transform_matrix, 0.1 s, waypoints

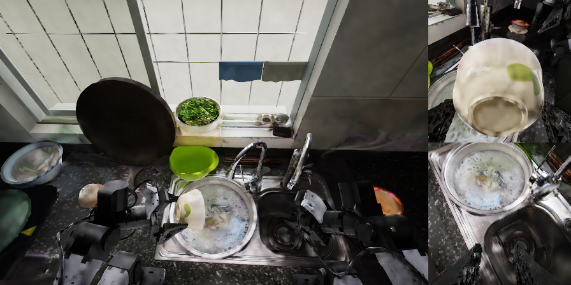R 142 -201 211, 34 57 -75, 86 -51 1, 36. L 139 147 246, 32 -87 -37, -91 -39 13, 94. Camera -110 24 832, 67 4 -74, 4 -100 -2
right matrix: 0.377 0.860 0.344 0.142 0.644 -0.510 0.570 -0.201 0.666 0.006 -0.746 0.211; gripper: 0.036
left matrix: 0.253 -0.912 0.324 0.139 -0.292 -0.391 -0.873 0.147 0.922 0.126 -0.365 0.246; gripper: 0.094

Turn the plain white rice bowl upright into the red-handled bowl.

right matrix: 0.270 0.904 0.332 0.131 0.531 -0.427 0.732 -0.148 0.803 -0.022 -0.595 0.228
left matrix: 0.095 -0.978 0.184 0.118 -0.106 -0.194 -0.975 0.120 0.990 0.073 -0.122 0.283; gripper: 0.054
